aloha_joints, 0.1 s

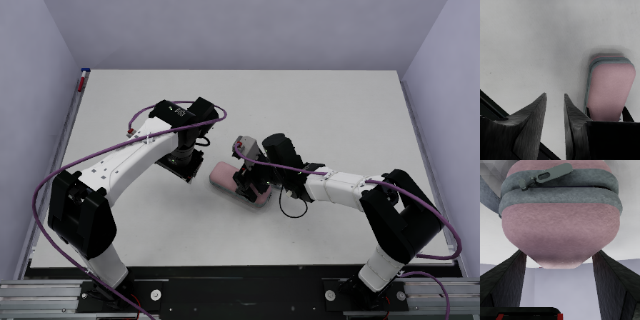R joints 39 96 49 8 -20 -12, 295 -2 59, 35 71 -61, -88 47 4, 68. L joints -34 97 87 -79 -15 -95, 265 141 138, 16 20 -97, 87 -48 4, 18. Camera -169 25 942, 52 -2 -86, 0 -100 2
[-0.597, 1.699, 1.521, -1.380, -0.263, -1.654, 0.19, 0.680, 1.678, 0.857, 0.132, -0.350, -0.218, 0.73]

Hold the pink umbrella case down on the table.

[-0.610, 1.719, 1.503, -1.335, -0.264, -1.669, 0.19, 0.593, 1.732, 0.947, 0.033, -0.539, -0.127, 0.61]
